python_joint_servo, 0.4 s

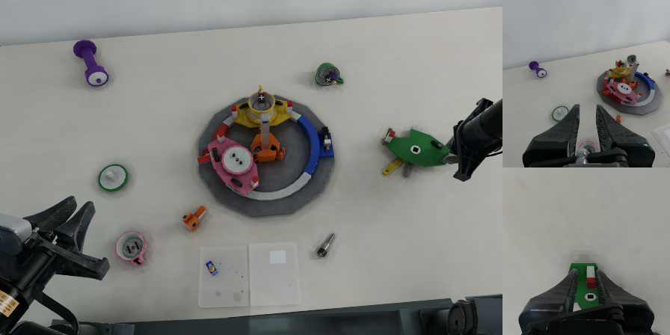R joints -18 104 -58 8 43 96, 321 -383 50, 12 7 -99, -88 48 -7, 25. L joints -15 17 -17 3 32 -3, 173 246 238, 87 -28 -41, -31 -95 -3, 23. Camera 2 0 695, 43 2 -90, -4 -100 -4
right.servo_j([-0.314, 1.822, -1.007, 0.138, 0.751, 1.668])
right.gripper.move(0.025)
left.servo_j([-0.254, 0.300, -0.305, 0.053, 0.551, -0.057])
left.gripper.move(0.023)

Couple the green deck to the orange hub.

right.servo_j([-0.306, 1.838, -0.988, 0.142, 0.725, 1.644])
right.gripper.move(0.024)
left.gripper.move(0.024)
